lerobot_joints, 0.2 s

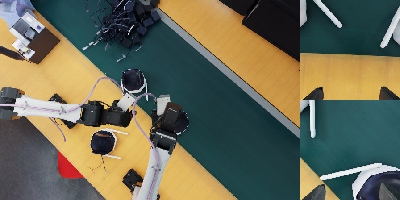R joints 24 92 72 -44 -9 -23, 342 -101 167, 33 32 -89, 74 -67 4, 45. L joints -55 87 62 -37 -16 -58, 246 8 149, 48 -21 -85, 5 -96 27, 46. Camera 277 -105 983, 7 10 -99, 68 -73 -2
{"right_j1.pos": 23.6, "right_j2.pos": 92.2, "right_j3.pos": 72.0, "right_j4.pos": -43.9, "right_j5.pos": -9.1, "right_j6.pos": -22.6, "right_grip.pos": 50, "left_j1.pos": -54.9, "left_j2.pos": 87.3, "left_j3.pos": 62.0, "left_j4.pos": -37.1, "left_j5.pos": -15.6, "left_j6.pos": -58.0, "left_grip.pos": 51}

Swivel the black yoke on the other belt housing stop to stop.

{"right_j1.pos": 17.2, "right_j2.pos": 98.9, "right_j3.pos": 85.5, "right_j4.pos": -59.7, "right_j5.pos": -6.2, "right_j6.pos": -41.9, "right_grip.pos": 51, "left_j1.pos": -64.6, "left_j2.pos": 97.4, "left_j3.pos": 63.4, "left_j4.pos": -20.5, "left_j5.pos": -25.0, "left_j6.pos": -44.6, "left_grip.pos": 51}
